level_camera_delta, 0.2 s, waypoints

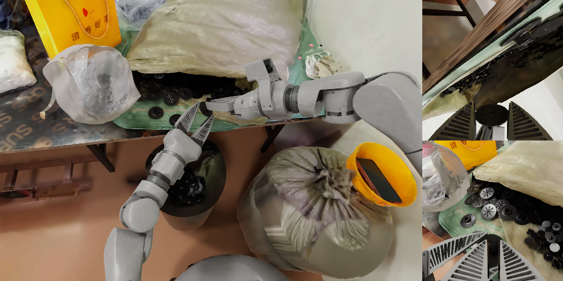R 53 498 398, -64 65 41, 70 29 65, 15. L 28 531 392, 42 4 90, -76 -54 38, 48. Camera 601, 9 87 48, 100 -10 0

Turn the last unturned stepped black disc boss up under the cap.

R498502500499500501496 L500499500500500500486
